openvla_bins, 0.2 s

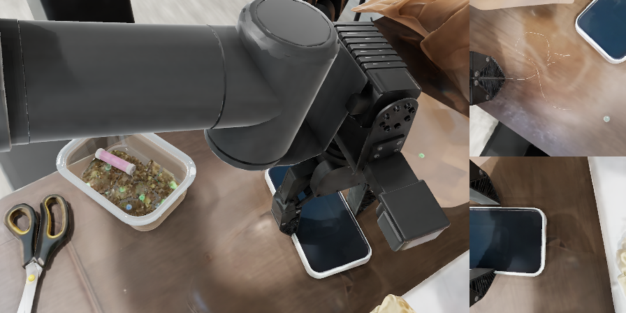R 102 77 617, 0 57 82, -94 28 -20, 81. L 91 -113 725, -1 57 82, -90 -36 24, 1. Camera 550, 0 -58 -82

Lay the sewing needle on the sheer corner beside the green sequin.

128 128 127 128 128 128 230 128 128 128 128 128 128 0
